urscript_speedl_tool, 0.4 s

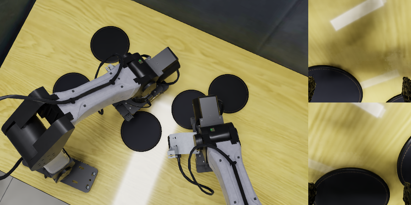R 134 1024 101, 3 100 5, -10 -5 99, 94. L -36 1013 219, -2 100 -2, 76 2 65, 94. Camera 1059, 0 98 21, 100 0 0

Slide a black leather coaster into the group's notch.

speedl(in_tool([-0.116, -0.008, -0.029, 0.02, -0.04, 0.50]), a=5) # right
rq_move(0) # right
speedl(in_tool([-0.014, -0.077, 0.046, 0.06, -0.01, 0.25]), a=5) # left
rq_move(0) # left
